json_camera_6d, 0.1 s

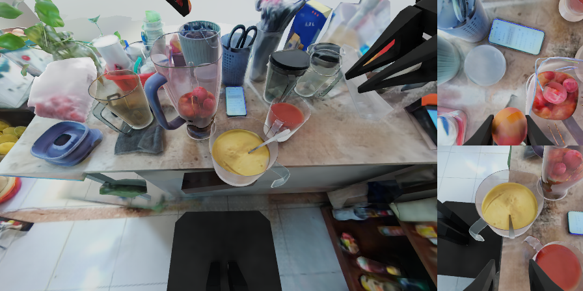R 206 -97 199, -70 43 57, -11 -85 51, 28. L -73 -280 276, 36 33 87, 28 85 -44, 26. Base. Camera 381, 0 -50 -86
{"right": {"position": [0.206, -0.097, 0.199], "rotation": [-0.707, -0.292, -0.643, -0.108, -0.855, 0.507], "gripper": 0.028}, "left": {"position": [-0.073, -0.280, 0.276], "rotation": [0.891, -0.401, -0.212, 0.279, 0.854, -0.440], "gripper": 0.026}, "base": [0.000, 0.000, 0.000]}

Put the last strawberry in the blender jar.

{"right": {"position": [0.206, -0.097, 0.199], "rotation": [-0.707, -0.292, -0.644, -0.109, -0.855, 0.507], "gripper": 0.030}, "left": {"position": [-0.057, -0.261, 0.264], "rotation": [0.888, -0.412, -0.207, 0.298, 0.855, -0.425], "gripper": 0.026}, "base": [0.000, 0.000, 0.000]}
